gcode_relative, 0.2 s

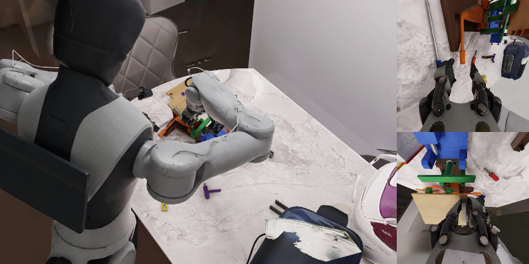R 475 1 128, 19 33 -93, -98 14 -15, 11. L 431 131 57, 26 -72 -64, -20 -69 69, 33. Camera -613 -669 1398, 60 35 -72, 50 -87 0

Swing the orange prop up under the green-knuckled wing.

T1 G91 G1 X-0.3 Y0.3 Z-0.2 A0.0 B0.0 C0.0 S0.0
T2 G91 G1 X0.2 Y-0.3 Z1.2 A-0.2 B0.0 C0.2 S33.1
